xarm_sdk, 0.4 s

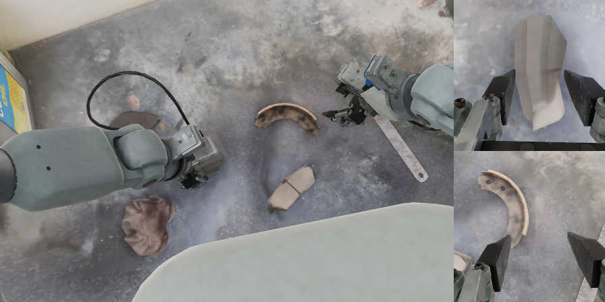R 420 -249 105, 34 35 -88, 72 -69 0, 57. L 362 32 18, 9 -32 -94, -96 -28 0, 47. Camera 86 32 1212, 24 -5 -97, -20 -98 0
right.set_servo_cartesian([420.2, -249.4, 105.5, 179.9, -29.0, 46.2])
right.set_gripper_position(480)
left.set_servo_cartesian([361.5, 32.0, 17.8, 179.7, -19.6, -73.9])
left.set_gripper_position(392)

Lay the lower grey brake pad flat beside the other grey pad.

right.set_servo_cartesian([420.2, -249.5, 105.4, 180.0, -28.9, 46.2])
right.set_gripper_position(484)
left.set_servo_cartesian([348.9, 4.6, 64.6, 180.0, -19.9, -68.9])
left.set_gripper_position(10)
